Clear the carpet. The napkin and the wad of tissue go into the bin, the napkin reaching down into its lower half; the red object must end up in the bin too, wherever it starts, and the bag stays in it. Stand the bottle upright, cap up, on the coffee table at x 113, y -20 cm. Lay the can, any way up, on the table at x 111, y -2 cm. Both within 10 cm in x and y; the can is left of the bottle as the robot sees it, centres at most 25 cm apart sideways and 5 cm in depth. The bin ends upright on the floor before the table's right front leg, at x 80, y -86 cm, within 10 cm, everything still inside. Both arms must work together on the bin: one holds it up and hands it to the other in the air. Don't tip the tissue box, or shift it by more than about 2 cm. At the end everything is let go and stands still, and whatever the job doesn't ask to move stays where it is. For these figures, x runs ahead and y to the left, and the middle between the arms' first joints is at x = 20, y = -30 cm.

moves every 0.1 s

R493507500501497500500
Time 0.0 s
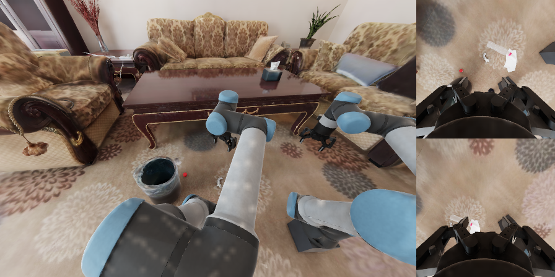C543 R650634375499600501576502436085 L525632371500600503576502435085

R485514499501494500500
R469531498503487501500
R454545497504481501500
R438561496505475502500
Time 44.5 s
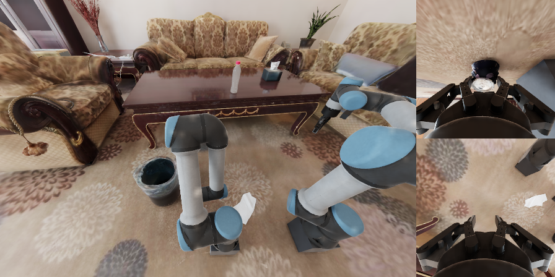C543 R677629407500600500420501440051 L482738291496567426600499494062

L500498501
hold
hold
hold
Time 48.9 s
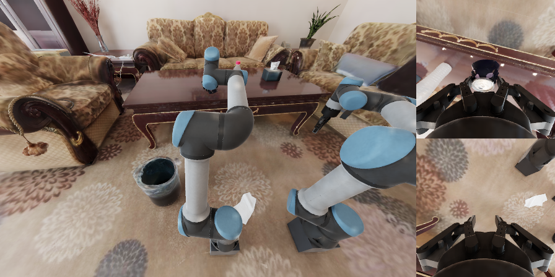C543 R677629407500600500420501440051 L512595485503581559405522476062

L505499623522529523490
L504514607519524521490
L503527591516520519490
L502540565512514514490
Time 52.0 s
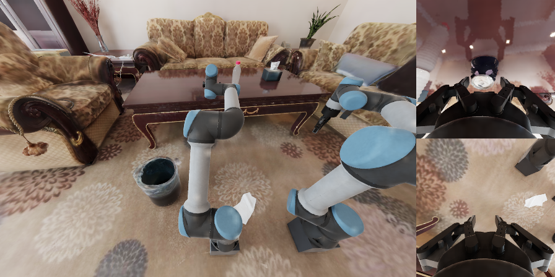C543 R677629407500600500420501440051 L513610519503567574400500505082

L499485485501500500506
L499473467500500499500
L499463451
L506466430494497497495
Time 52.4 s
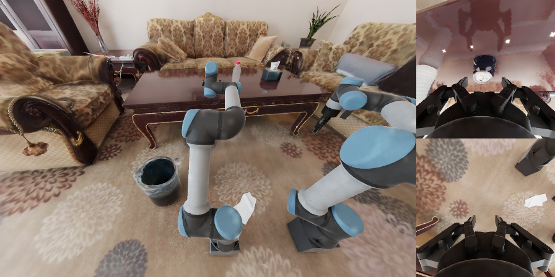C543 R677629407500600500420501440051 L512605514504567574400500505085

L513472413490495495495
L523489400485492493490
L531503392481490492490
L536518388480488491489
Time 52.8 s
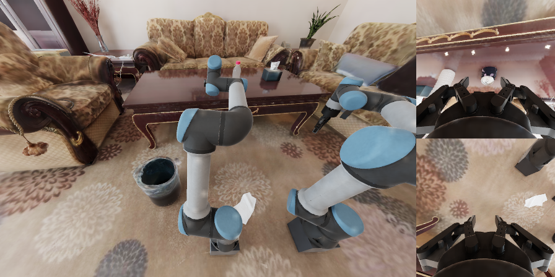C543 R677629407500600500420501440051 L516598494504573568400505500080

L540529388479488492490
L542539389480487492490
L543547392480487493491
L544555395481488494491
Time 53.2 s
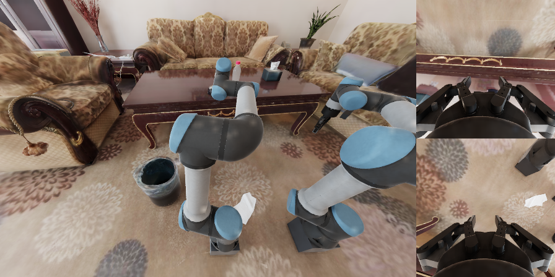C543 R677629407500600500420501440051 L528606464503584553402512487069

L544560398482488495492
L545565401483489496492
L545569404484489496493
L545573407485489497493
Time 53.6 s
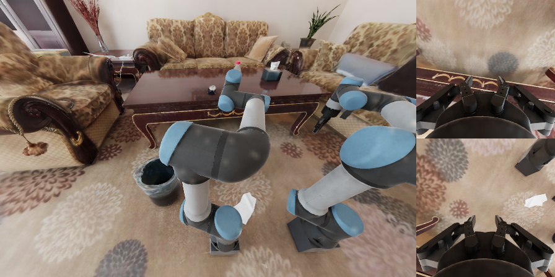C543 R677629407500600500420501440051 L539621440503591541404514476062

L545576409485490497493
L545579412486490498493
L545581414486490498494
L545584416487491499493
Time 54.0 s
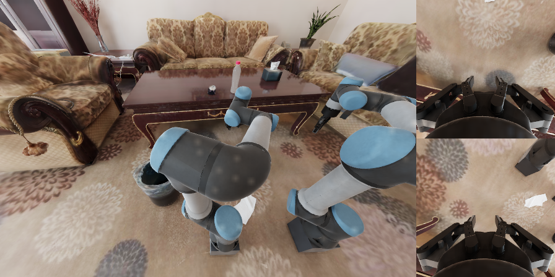C543 R677629407500600500420501440051 L550639419502595530407513466055

L544585418488491499495
L544587420489491499494
L544588422489492499495
L545589424490492499495
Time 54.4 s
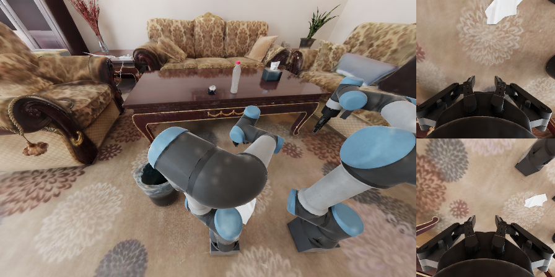C543 R677629407500600500420501440051 L562660400501598521410510459050

L545590425490492500495
L545591426490492500495
L544592426490492500500
L543594427490493500495
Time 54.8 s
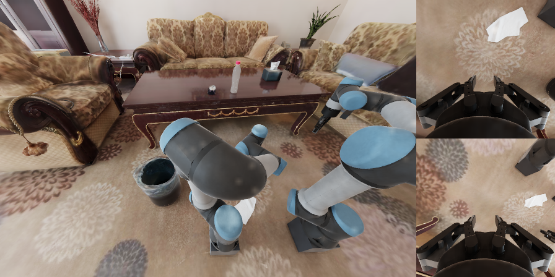C543 R677629407500600500420501440051 L573681382501599513413507452045

L542594427490493500500
L541597430491493501495
L539598432491493501500
L534596440492494501500
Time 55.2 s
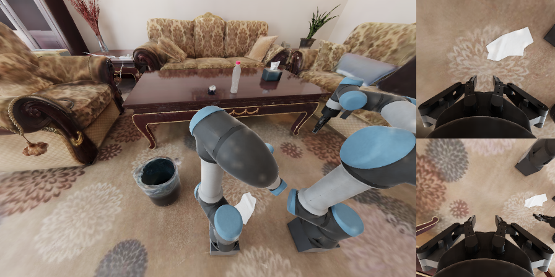C543 R677629407500600500420501440051 L583701368501600506415504447042

L528594448493495501500
L519579462495496501500
L511566474497498501500
L505545484
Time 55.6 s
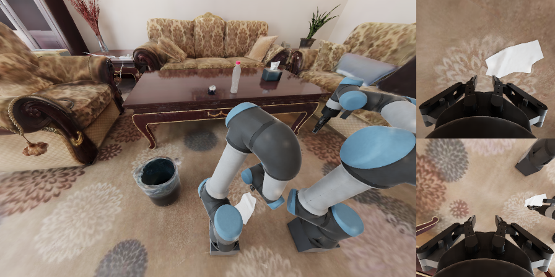C543 R677629407500600500420501440051 L590723356500600501418501443039

L501529491
L499516495
L498509497
L498505498
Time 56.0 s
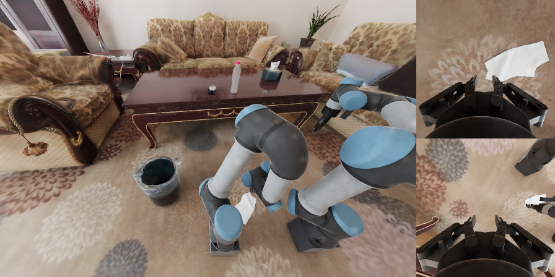C543 R677629407500600500420501440051 L591728355500600501418500443039

L498504498
L498503498
L499502499
hold
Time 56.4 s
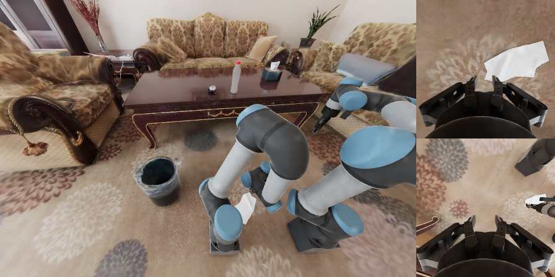C543 R677629407500600500420501440051 L590728355500600500418500443039

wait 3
L502506498500498500500
L503513496500497500500
L504523496500497500500
L503532496
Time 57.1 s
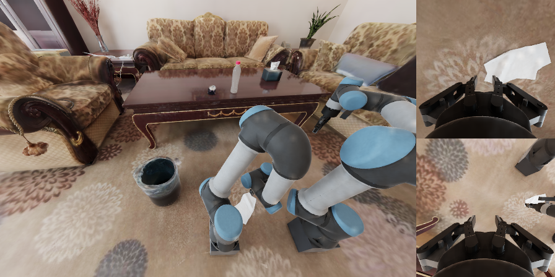C543 R677629407500600500420501440051 L591731354500600500419500442039

L502531497
L501529498
L501520499
L501513500
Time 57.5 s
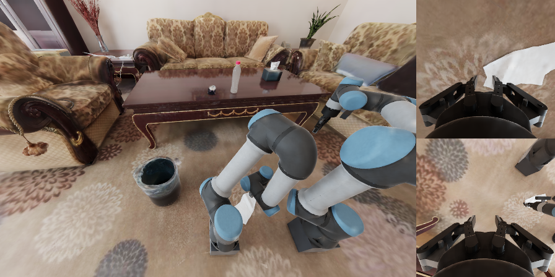C543 R677629407500600500420501440051 L591738353499600500419500441039

L501507501
L502504501
L502502501500500499461
L502501501500500499461
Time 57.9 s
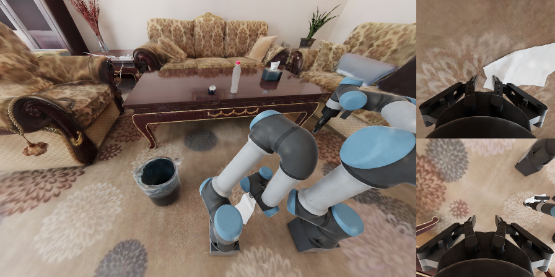C543 R677629407500600500420501440051 L591740353499600500419500441039

L502500501500500499461
hold
L500500501500500500472
L500500500500500500487
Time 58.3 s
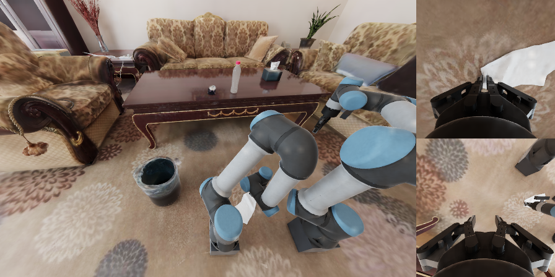C543 R677629407500600500420501440051 L591740353500600500419500441009

L499500500500500500491
L499500500500500500491
L499500500500500500491
L499495500
L499491499
L499479499
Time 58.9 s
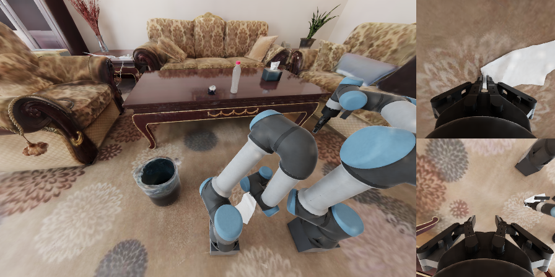C543 R677629407500600500420501440051 L591739353500600500419500441009

L500469499
L500453499
L500440499
L499424499
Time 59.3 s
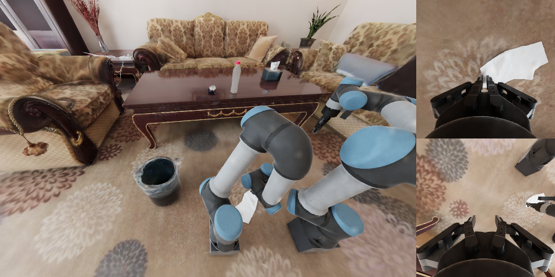C543 R677629407500600500420501440051 L591729353500600500419500441009

L498412499
L495399500
L491391500
L484386501
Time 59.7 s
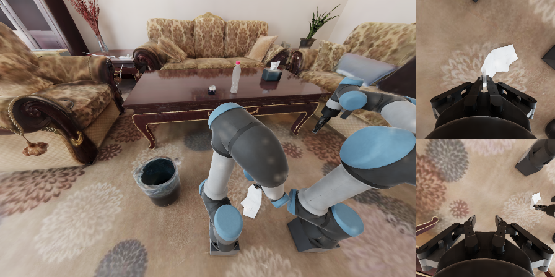C543 R677629407500600500420501440051 L591707354500600500419500441009

L477385502
L466387504
L457390505
L446395507
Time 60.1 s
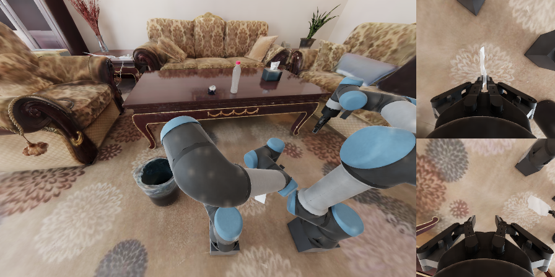C543 R677629407500600500420501440051 L584680355500600500419500441009

L437400508
L427406509
L420411510
L413416511
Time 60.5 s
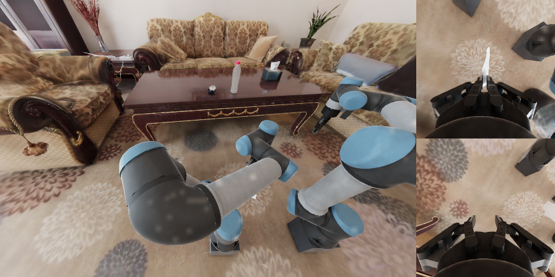C543 R677629407500600500420501440051 L568657357500600500419500441009

L409420511
L405424511
L403427511
L400430511
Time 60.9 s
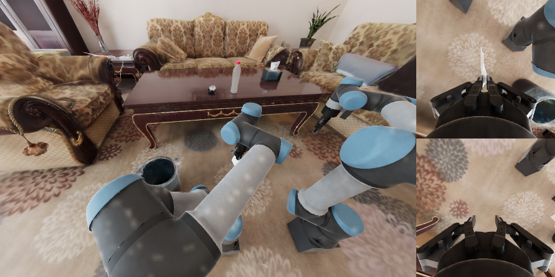C543 R677629407500600500420501440051 L545639360500600500419500441009

L399433510
L397436510
L395439509
L393443509
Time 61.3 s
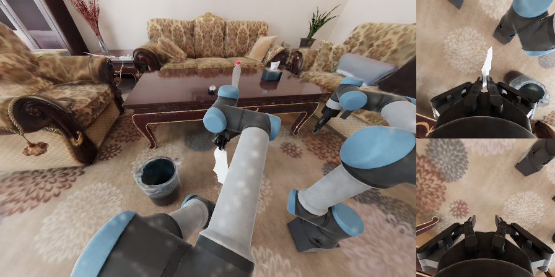C543 R677629407500600500420501440051 L521623363500600500419500441009

L392446508
L390450507
L389453507
L387458506
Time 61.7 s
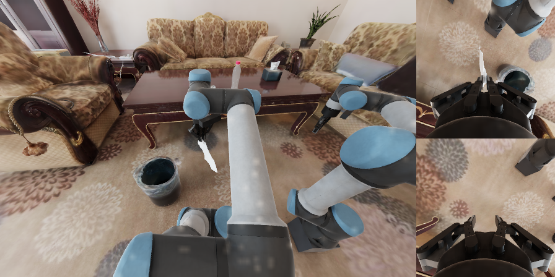C543 R677629407500600500420501440051 L495611366500600500419500441009

L385462506
L384468505
L383472504
L385478503
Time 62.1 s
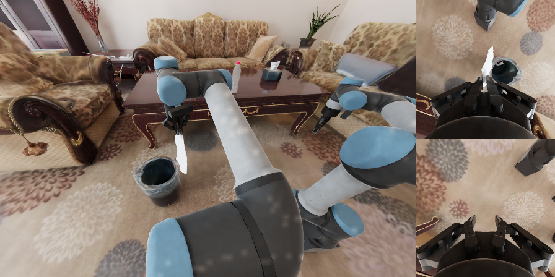C543 R677629407500600500420501440051 L467603367500600500419500441009

L388482502
L398487501
L406491501
L421494500
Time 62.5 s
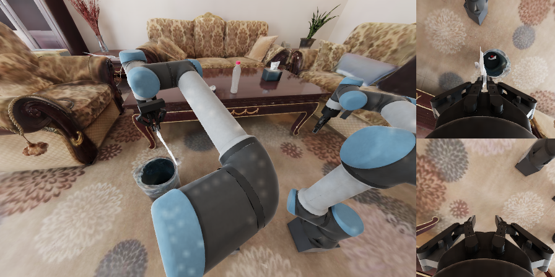C543 R677629407500600500420501440051 L442599368500600500419500441009

L434497500
L450499499
L463500499
L476500499
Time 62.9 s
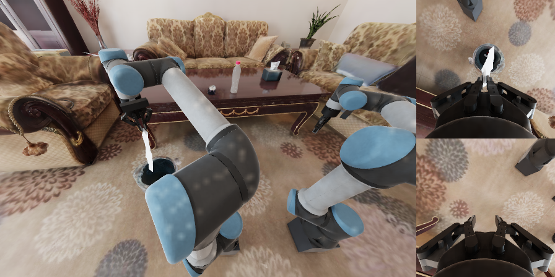C543 R677629407500600500420501440051 L428599368500600500419500441009

L486500500
L493499500
L497499500
hold
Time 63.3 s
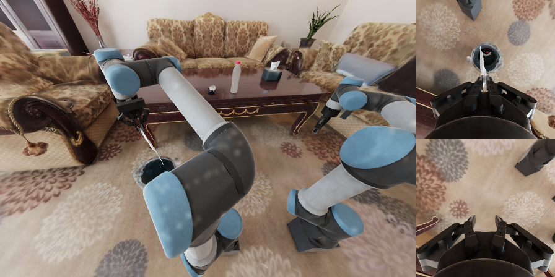C543 R677629407500600500420501440051 L426599368500600500419500441009

hold
hold
hold
hold
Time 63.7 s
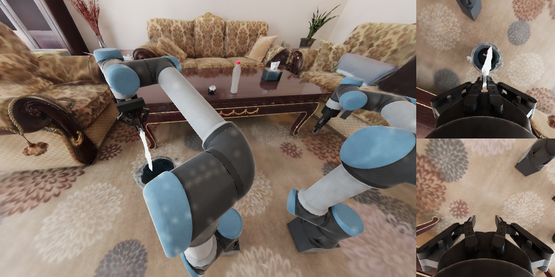C543 R677629407500600500420501440051 L426599368500600500419500441009

L500509500
L500518500
L500537500
L500553499
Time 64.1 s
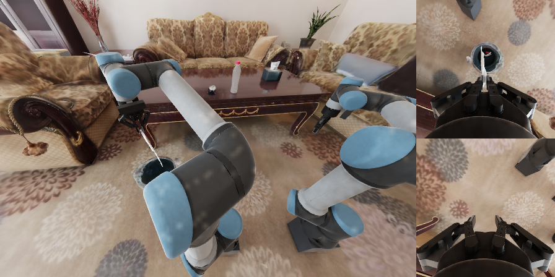C543 R677629407500600500420501440051 L425603368501600500419500441009

L501568499
L501579499
L501585499
L501589499
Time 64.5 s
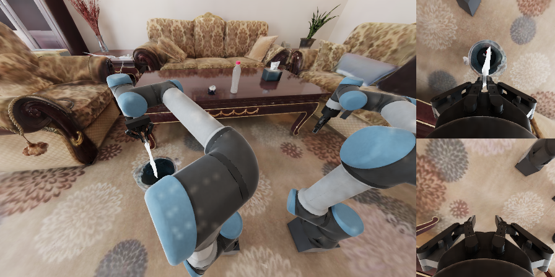C543 R677629407500600500420501440051 L425621368501600500419500441009

L501590498
L501591498
L501591498
L501592498
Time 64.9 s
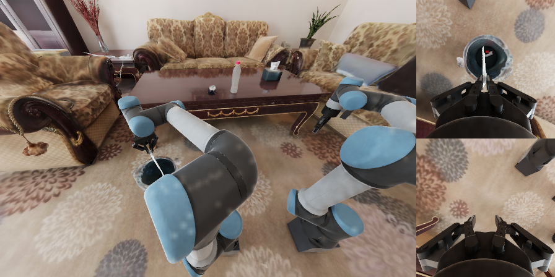C543 R677629407500600500420501440051 L425642368500600500419500441009

L501584499
L501576499
L501560499
L501546499
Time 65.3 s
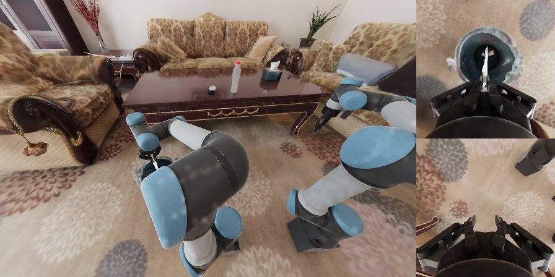C543 R677629407500600500420501440051 L425660368500600500419500441009

L501535499
L501527499
L501519499
L501513499
